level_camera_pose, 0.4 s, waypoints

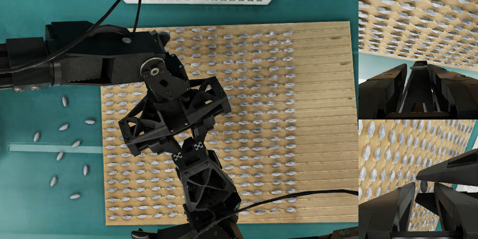R 0 594 -19, -31 71 63, -32 -70 63, 14. L -5 596 -6, 23 85 -48, 91 0 42, 17. Camera 686, -3 100 5, 100 3 0
R500649245469571563468430563014 L499649248523585452591500542017

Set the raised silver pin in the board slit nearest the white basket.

R500649246469571563468430564009 L499648248524584451590500544013
